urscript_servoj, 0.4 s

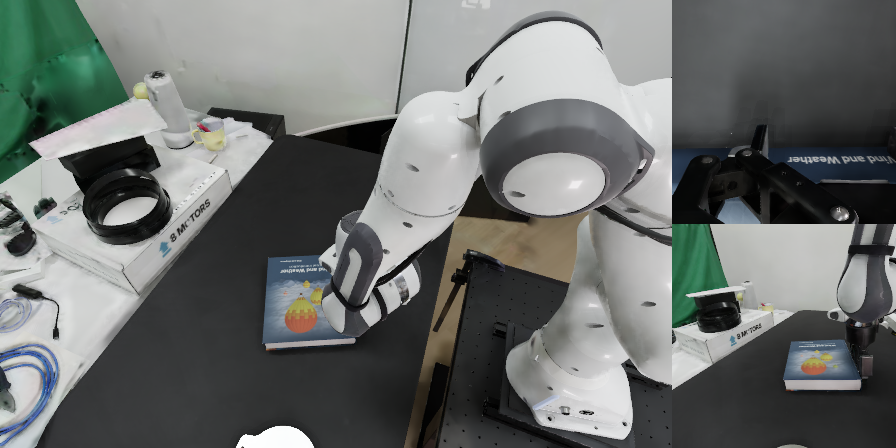R joints 17 28 -12 -148 40 173 -57, 395 -27 9, -3 -2 -100, -41 91 0, 84. Camera 282 406 842, 24 -62 -75, -93 -36 0
servoj([0.2894, 0.4905, -0.2008, -2.5837, 0.6927, 3.0184, -0.9952])
rq_move(1)

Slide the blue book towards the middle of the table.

servoj([0.4840, 0.4968, -0.2851, -2.4945, 0.7022, 2.9406, -0.6766])
